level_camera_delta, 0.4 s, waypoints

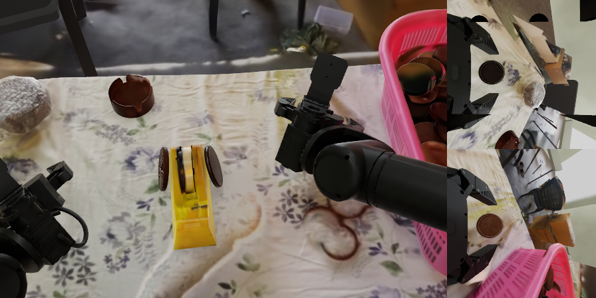R 194 738 550, 26 68 69, 92 5 -39, 108. L -356 738 372, -45 74 50, 71 -4 70, 108. Camera 775, 0 85 53, 100 0 0

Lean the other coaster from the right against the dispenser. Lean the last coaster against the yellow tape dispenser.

R504502502503497493499 L495503498501503507501
